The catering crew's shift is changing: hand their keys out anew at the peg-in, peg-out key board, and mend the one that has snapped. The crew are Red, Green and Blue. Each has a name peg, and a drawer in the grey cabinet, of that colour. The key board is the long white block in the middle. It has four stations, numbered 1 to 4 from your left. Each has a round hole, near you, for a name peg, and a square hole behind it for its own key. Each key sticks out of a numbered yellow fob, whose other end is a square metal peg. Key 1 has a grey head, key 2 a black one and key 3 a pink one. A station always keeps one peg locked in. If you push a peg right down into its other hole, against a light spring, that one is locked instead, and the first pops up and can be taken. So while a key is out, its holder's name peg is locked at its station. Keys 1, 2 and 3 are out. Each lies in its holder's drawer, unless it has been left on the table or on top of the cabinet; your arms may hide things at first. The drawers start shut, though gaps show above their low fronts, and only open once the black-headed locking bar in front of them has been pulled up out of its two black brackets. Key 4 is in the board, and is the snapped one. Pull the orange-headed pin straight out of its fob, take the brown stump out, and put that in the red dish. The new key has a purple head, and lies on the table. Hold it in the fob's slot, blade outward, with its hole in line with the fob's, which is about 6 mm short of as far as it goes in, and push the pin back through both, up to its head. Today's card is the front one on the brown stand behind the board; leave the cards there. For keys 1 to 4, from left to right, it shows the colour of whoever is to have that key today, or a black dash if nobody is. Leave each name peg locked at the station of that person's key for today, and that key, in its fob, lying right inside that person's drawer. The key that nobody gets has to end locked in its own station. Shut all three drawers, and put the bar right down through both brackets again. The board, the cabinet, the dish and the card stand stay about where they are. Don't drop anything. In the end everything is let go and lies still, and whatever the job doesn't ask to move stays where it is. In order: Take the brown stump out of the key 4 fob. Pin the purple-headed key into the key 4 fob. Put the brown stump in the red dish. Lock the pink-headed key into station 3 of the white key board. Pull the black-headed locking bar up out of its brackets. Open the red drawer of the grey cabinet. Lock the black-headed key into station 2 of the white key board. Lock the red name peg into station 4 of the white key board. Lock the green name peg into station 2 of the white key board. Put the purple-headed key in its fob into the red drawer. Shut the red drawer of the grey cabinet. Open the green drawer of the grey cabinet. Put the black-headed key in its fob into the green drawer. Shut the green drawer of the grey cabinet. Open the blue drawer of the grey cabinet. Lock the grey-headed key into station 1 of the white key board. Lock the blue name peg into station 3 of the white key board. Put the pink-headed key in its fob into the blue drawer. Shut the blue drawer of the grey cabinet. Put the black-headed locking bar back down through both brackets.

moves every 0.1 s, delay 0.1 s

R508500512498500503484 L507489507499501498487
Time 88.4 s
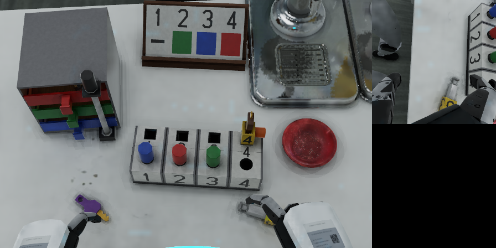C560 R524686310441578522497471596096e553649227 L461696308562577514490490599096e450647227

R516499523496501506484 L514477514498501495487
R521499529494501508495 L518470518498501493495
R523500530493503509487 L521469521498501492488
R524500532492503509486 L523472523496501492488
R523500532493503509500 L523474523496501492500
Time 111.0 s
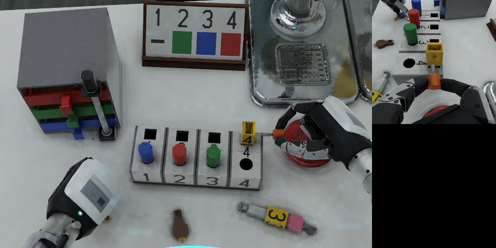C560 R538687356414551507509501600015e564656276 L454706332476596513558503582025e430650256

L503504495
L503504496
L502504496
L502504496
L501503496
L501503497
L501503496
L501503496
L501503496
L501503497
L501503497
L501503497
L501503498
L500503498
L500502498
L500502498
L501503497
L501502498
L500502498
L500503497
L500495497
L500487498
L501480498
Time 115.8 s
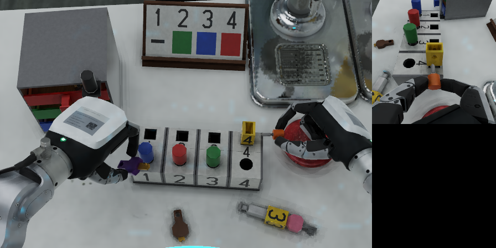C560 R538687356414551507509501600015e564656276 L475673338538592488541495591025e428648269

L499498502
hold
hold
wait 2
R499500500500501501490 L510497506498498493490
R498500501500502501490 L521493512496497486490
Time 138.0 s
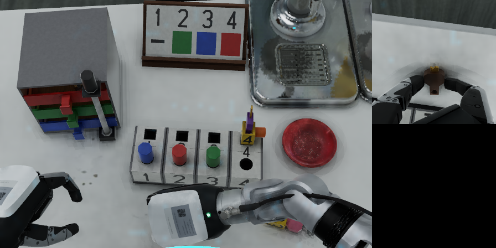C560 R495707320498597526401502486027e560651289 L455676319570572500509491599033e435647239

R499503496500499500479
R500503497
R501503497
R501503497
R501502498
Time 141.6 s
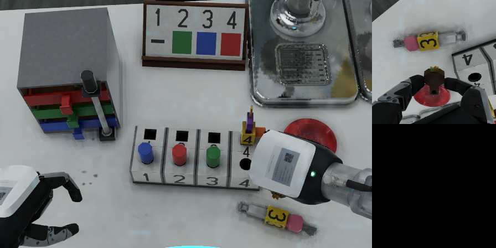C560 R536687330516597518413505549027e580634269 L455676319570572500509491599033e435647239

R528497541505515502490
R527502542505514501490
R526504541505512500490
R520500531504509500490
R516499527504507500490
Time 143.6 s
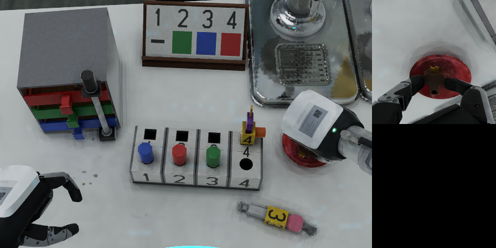C560 R553699354521597514430505571027e572641284 L455676319570572500509491599034e435647239

R502487511504502501490
R502490508503501501490
R501495504
R500498502
hold
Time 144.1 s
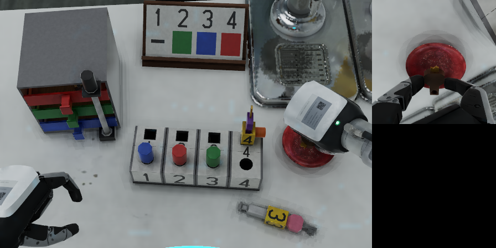C560 R553696357520596517431502572027e572640285 L455676319570572500509491599034e435647239

hold
R500506500
R500511500
R501514500
R501512498
R500510498
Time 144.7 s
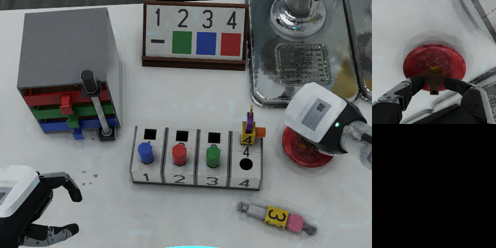C560 R553698357520596518431501573027e571641285 L455676319570572500509491599034e435647239

R499510499
R499512498
R500511498
R500510498
R500510498
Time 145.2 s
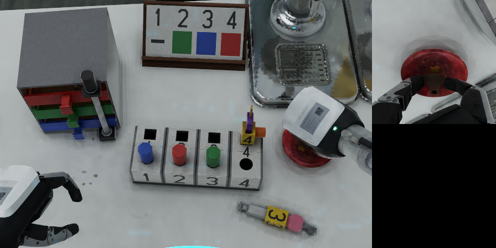C560 R553701357520596518431501573027e570642286 L455676319570572500509491599034e435647239

R500508498
R500506498
R499504498500499499524
R498503498500499499524
R498503498500499499516
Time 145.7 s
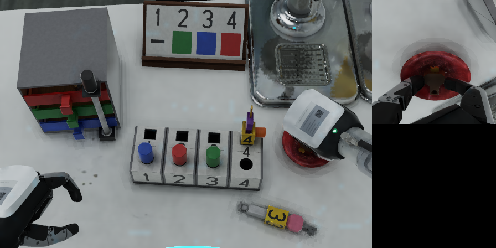C560 R554703357520596518432501573031e570643286 L455676319570572500509491599034e435647239

R497503497499499499505
R499503497
R499503498
R499502499
hold
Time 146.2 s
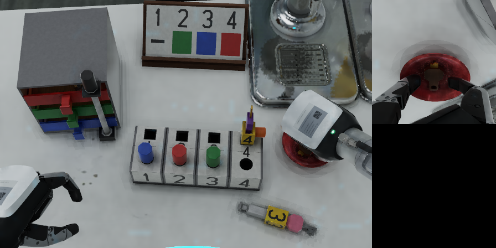C560 R553703357521596518431501573037e570643286 L455676319570572500509491599034e435647239

hold
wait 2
R500492500
R501484500
R498477499
R497475500
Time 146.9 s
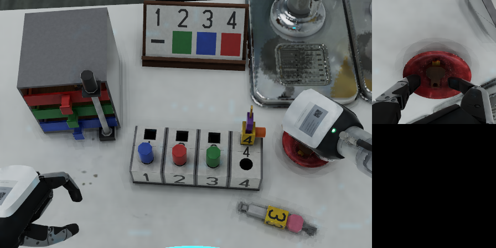C560 R554701357522596517431503573037e570643285 L455676319570572500509491599034e435647239

R494483493498507504500
R491491486496514506500
R489493483496518507505
R490489487497520507505
R490488488497520507505
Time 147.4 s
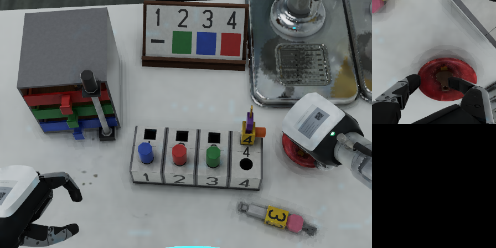C560 R552698350520598507444505583038e573644278 L455676319570572500509491599034e435647239

R490489488497521507505
R492490486496521506505
R493492485496521506505
R494492485496521506500
R494494484496520505500
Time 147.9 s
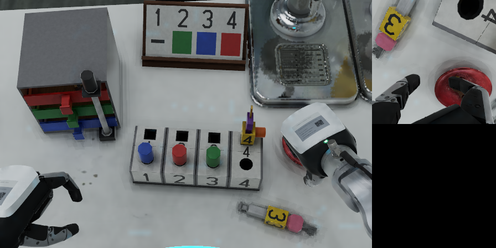C560 R547696343510599494472509596040e571650271 L455676319570572500509491599034e435647239

R495494485497519504500
R497495488498517503500
R498496490498514502500
R500497494499508500500
R500498494499506499500
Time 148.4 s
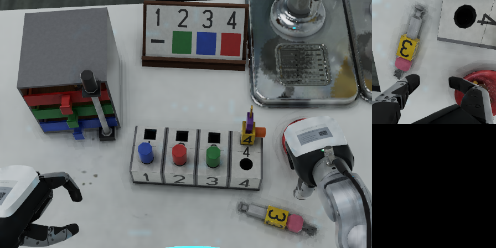C560 R544695337499599486496514599040e567656268 L455676319570572500509491599034e435647239

R499499493499506500500
R498499492499507501500
R498499492499507500500
R498499492499508500500
R499498495500505499500
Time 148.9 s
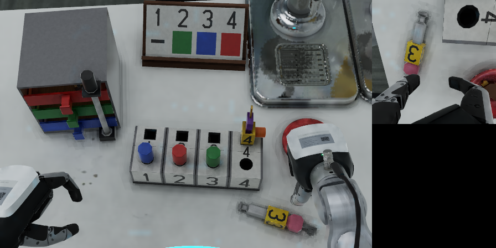C560 R543695334495598483507518598040e565658267 L455676319570572500509491599034e435647239

R500498498
hold
hold
hold
hold
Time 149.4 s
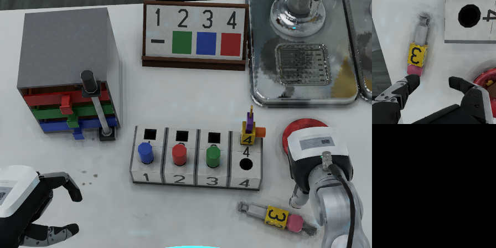C560 R543695333494598482510519598040e564658267 L455676319570572500509491599034e435647239

hold
hold
hold
hold
hold
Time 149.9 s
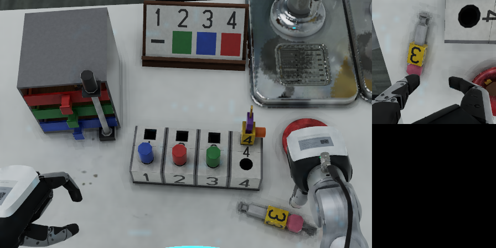C560 R543694334495598483510517598040e563659267 L455676319570572500509491599034e435647239

R495504491
R490507482
R486508477
R487506480
R491503487
R495500494
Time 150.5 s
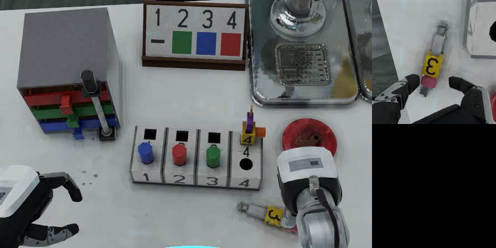C560 R538698326495598482510518598040e561661261 L455676319570572500509491599034e435647239

R497499499
R498507499
R499512498
R500515498
R500514497
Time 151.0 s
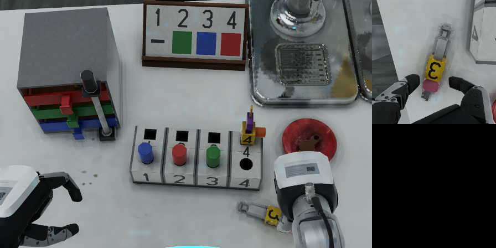C560 R537699325495599484510517598040e560661259 L455676319570572500509491599034e435647239

R499513498
R499509498
R499509498
R498510497
R498511497
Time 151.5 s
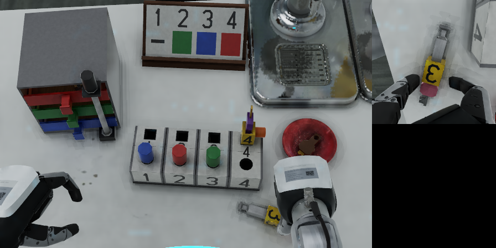C560 R538703325495599484511516598041e559661258 L455676319570572500509491599034e435647239

R498509497
R498507497
R498505497
R498504497499499501460
R498503497499499501460
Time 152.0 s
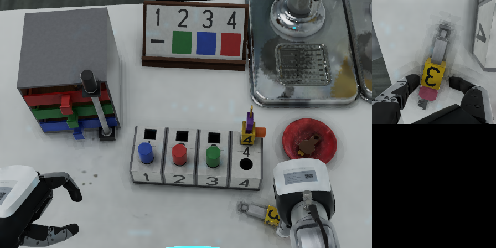C560 R538705325495599484511516598034e559662257 L455676319570572500509491599034e435647239

R498503497499499500478
R499503497498500500478
R499503498498500500478
R499502498
R499502498
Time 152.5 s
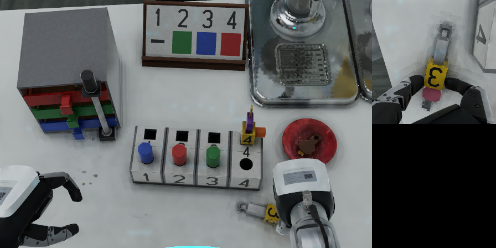C560 R538705325495599484510516598028e559662257 L455676319570572500509491599034e435647239

R499502498
R499502498
R499502498
R499502498
R499502498
R499502498
R500502498
R500502498
R499502498
R500502498
R500502498
R500494498
R500486498
R499478498
R500472504
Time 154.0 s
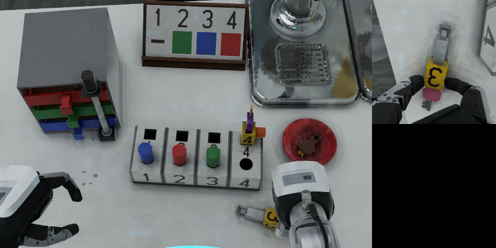C560 R537704322495598479510521597028e560661257 L455676319570572500509491599034e435647239

R504472504507497507490
R508476499509494514490
R506479493509492521490
R501476497511492524490
R501474500513493524490
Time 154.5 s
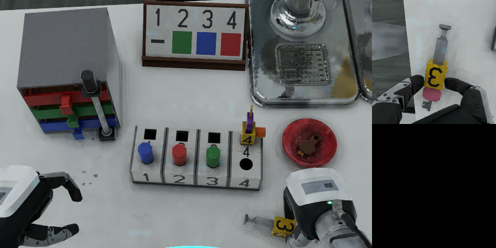C560 R540699317481596481501520598028e567654249 L455676319570572500509491599034e435647239

R503474502513493524490
R505475501511495524490
R506476500511496524490
R505476500510497524490
R506477500510498524490
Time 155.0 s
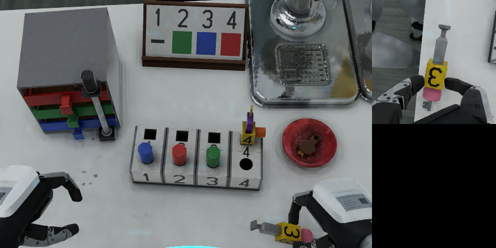C560 R541693313451586489488506599028e571644240 L455676319570572500509491599034e435647239

R506477500508499524490
R506477500508501525490
R504476501507502525490
R504477500507503526490
R503477502506504526490
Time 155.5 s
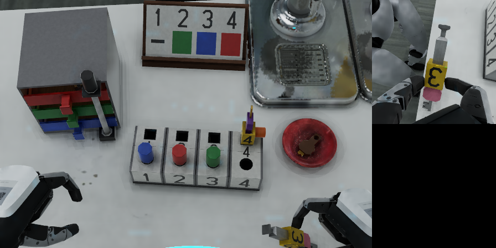C560 R541688310425566493485494599027e571645243 L455676319570572500509491599034e435647239

R504478503505505526490
R503478504504506525490
R503479504503506525490
R502479506502507524490
R502480507501508524490
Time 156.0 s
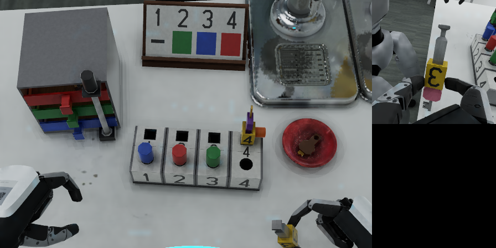C560 R539682309406534497492487599027e570651249 L455676319570572500509491599034e435647239

R500481508500509524490
R499481510499509523490
R498482512497509522490
R496482514496509522490e489507491
R493483515495509523490e488507488
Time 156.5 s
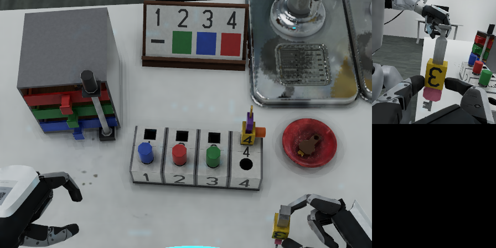C560 R535676311400501505504490599027e566655250 L455676319570572500509491599034e435647239

R492483516494509522490
R491483518493509520490
R487484517491508521490
R485486516491507518490 L501485502501499499500
R485487516491505516490 L502470504502498497500
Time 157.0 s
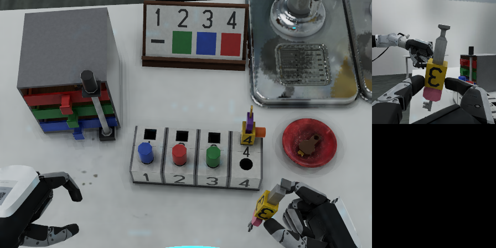C560 R529671317406470518517505598027e561657245 L455676319570572500509491599034e435647239

R487488514492505513490 L503461504502497496500
R485488515491504513490 L504458507504494493500
R483488515491504513490 L505459509505493491500
R483489514491503512490 L505463510505493491500
R480488516489504513490 L506467512506491490500
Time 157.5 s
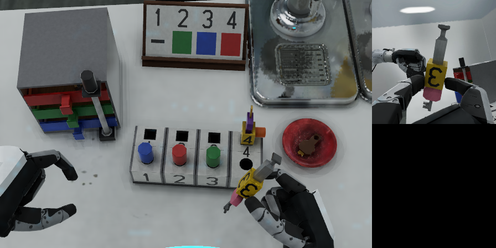C560 R523668323415457528521520596027e560657243 L457661321575566507502486599034e434644238

R475486519486504515490 L507468515507488488500
R471484523484504516490 L508474517509486487500
R468483524483503515490 L508481518509485486500
R467483524482501514490 L509491517508486487500
R466485523481500513490 L509498517507486488500
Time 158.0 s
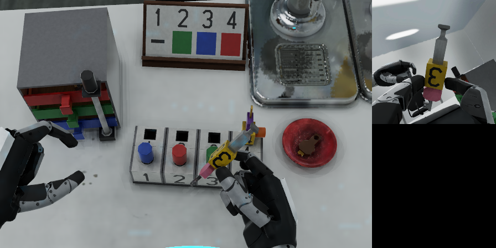C560 R512664333428448546520547586027e556660246 L461648328583546530479476595034e437649238

R475488514487499509490 L506501512504490493500
R475489513487499507490 L508504512504491493500e507508503
R472488517485499507490 L509504513505489492500e512512505
R476487515488498507490 L510502510505492494500
R474488514487497507490 L513501511505491494500
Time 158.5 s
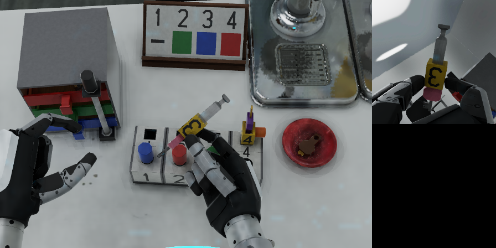C560 R501660343436450558514567573027e550665257 L462649334582530548458476587034e443654240

R473489518484497506490e472506532 L514502513505490494500
R476488515487497506490 L513500511505491495500
R478492513487496504490 L513500509504492496500e524513508
R479495513488497503490 L512500509504492495500e526512508
R477492513488496504490 L511501510504492495500
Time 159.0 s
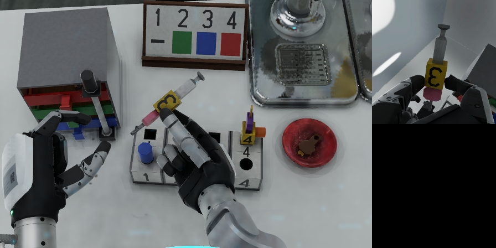C560 R492656351438457566507581559027e541667269 L466651339577519562442477578034e452661243

R482495509490496503490 L511503508502495497500
R489497504494497501490 L512502508502498498500
R494497500 L514500508
R495495498 L514499508
R495493498 L513498506e512505509
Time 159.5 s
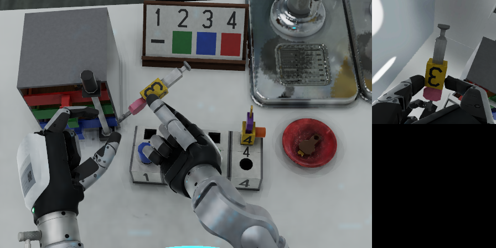C560 R488656355438463570504587549027e536666277 L469653343573514567436479574035e459664246

R495493498 L512498506e513504508
R495492498 L513498506
R496494498 L515496506501502502500
R497495499 L514496504
R498496499 L511496502
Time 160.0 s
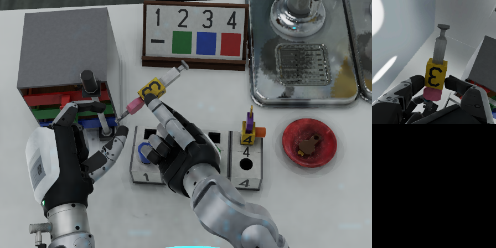C560 R487655355438463569503587549027e536666277 L471654346572514568435479573035e462666249

R498497499 L509496500
L508495500
L508495500
L508495500
L507495500
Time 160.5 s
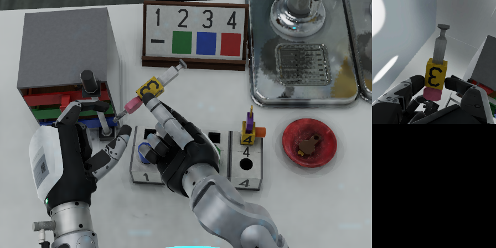C560 R486655354437462568502587550027e535666277 L472654346572515568436479574035e463666249

L504496500
L502497500
hold
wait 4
Re500500499 Le496500500
L504501505503501497500
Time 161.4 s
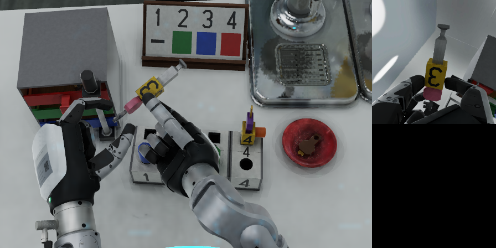C560 R486654354437462568502587550027e535666278 L473653346573515567437478574035e463666250

L508503509506502494500
L508505508504503494500
Re501500499 L502504504502501497500e498500501
L502501504
L505501506501500499500
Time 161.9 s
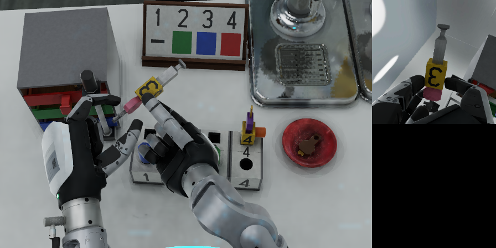C560 R486654354437462568502587550027e535666278 L476654348575507566437478574035e463666251

L507503507
Re501500499 L505504505e498501505
L504503504500501499500
L505503504
L506504505
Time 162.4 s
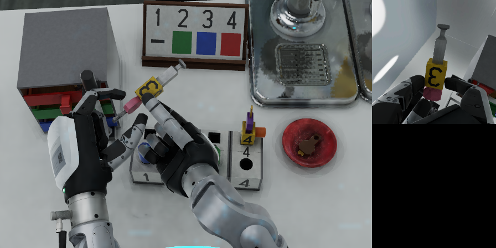C560 R486654354437462568502587550027e535666278 L478654351575506566437477574035e463667253

Re500500499 L504502504e499501504
L504502504
L503503504
L503504503
L501504501
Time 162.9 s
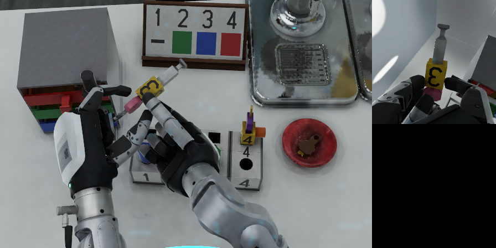C560 R486654354437462568502587550027e535666278 L480654352576505565437477575035e463667255

L500503501500500500462
L500503501500500500462
L501503500500500500492
L502503500499500499495
L501502500499500499495
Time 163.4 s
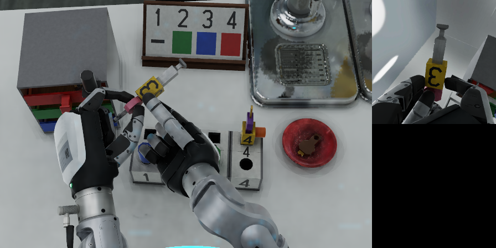C560 R486654354437462568502587550027e535666277 L480654352575505566437477574010e463667255

L501502500499500500495
L501502500
hold
hold
hold
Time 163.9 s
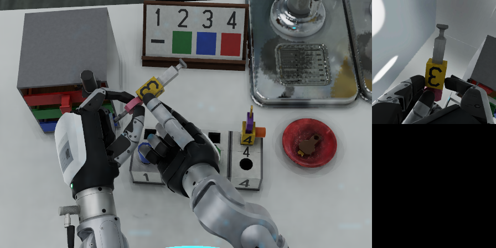C560 R486655354437463568502587550027e535666277 L480654352575505566437477574010e463667255

R499500500500500500526
R500500500500500500526
R499499500501500501518
R501501501500500500506 L498498500
R502502501 L498498500
R502502501 L499498500
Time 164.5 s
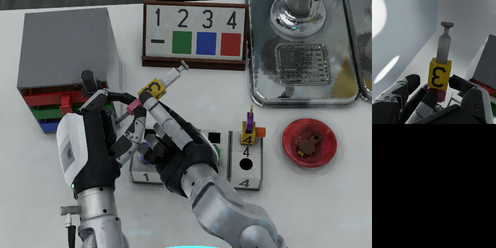C560 R486654354437461568501587550040e535666277 L480655352576506565437478575010e463667255

R502501501 L499498500
R502501501 L498498500
hold
hold
hold
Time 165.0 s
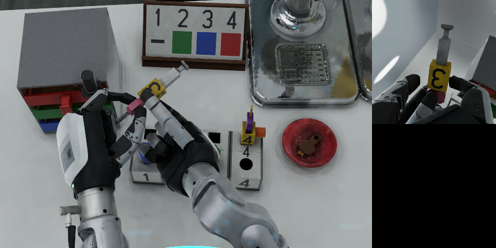C560 R486654354438461568501586550040e536666277 L480655352575506565437478575010e463667255

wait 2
R507503496 L503499502503505506495
R514504493 L507499504505509512495
R519503491 L510500506506512515495
R518500490 L511501506505513515495
R520501487505496495500 L510501506506513516495
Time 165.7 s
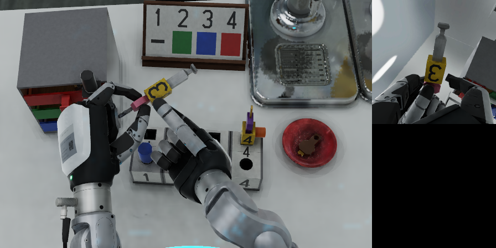C560 R491657352437463569503587549040e540666274 L483654354581513558450464579010e457667258

R522502485509493489500 L509500506506513516495
R523502483511490485500 L508501506506512516495
R522502483511490485500 L507500507506512516495
R523502483512490484500 L506501507506511516495
R524503484512490484500 L505500507506511516495
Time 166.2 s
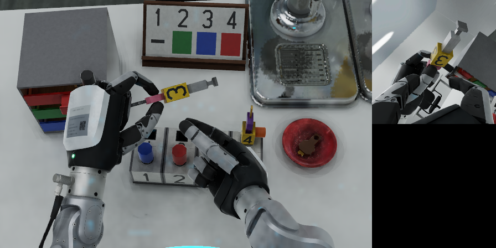C560 R501660345423471557513580559040e555663268 L488655355586530542479446582010e447664264

R526503485512491483500 L504500507506511516495
R527502486512491483500 L504500507506511517495
R527502487513491483500 L504500507506511516495
R528502488513491483500 L504501507506511516495
R528502489514492483500 L503501507506511516495
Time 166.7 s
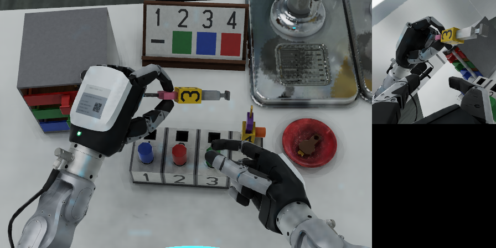C560 R511664337409486539521567572040e568654258 L493655357583548529511436576010e440659273

R529500490515492482500 L502500507506510516495
R529499490515492482500 L501499508506510516495
R530499491515491481500 L501499508507510516495
R530501492515491481500 L501499509507510515495
R531502492515492480500 L501498509507509515495
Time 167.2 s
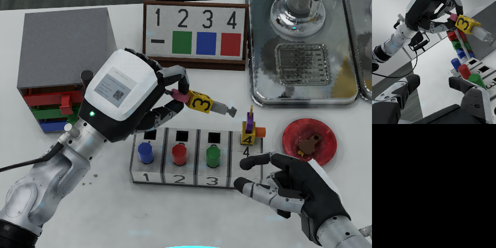C560 R521668329403505524523549584040e574643248 L498657357572567518544436563010e436652282

R531502492515492480500 L500496509507509514495
R530503491515491480500 L500495509507509514495
R530503492515491479500 L501494509507509514495
R530504491514490479500 L501494510507509514495
R529504491514490479500 L501494509507509513495
